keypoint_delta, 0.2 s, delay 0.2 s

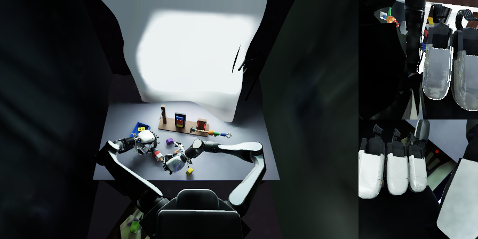R -55 1173 412, -10 98 14, 70 -3 71, 54, tips 41 116 75, 45 36 81, 22 79 11, 36 77 -2, 48 77 -19. L -173 1223 501, 47 77 -43, 70 -3 71, 24, tips 20 -98 80, 21 -47 81, 16 -73 18, 32 -72 8, 49 -71 -4. Camera 1248, 0 86 51, 100 0 0

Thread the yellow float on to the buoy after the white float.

R546509482506502487514499500t500499500i500500500 L500500500490500490510499511t500500500i500500500
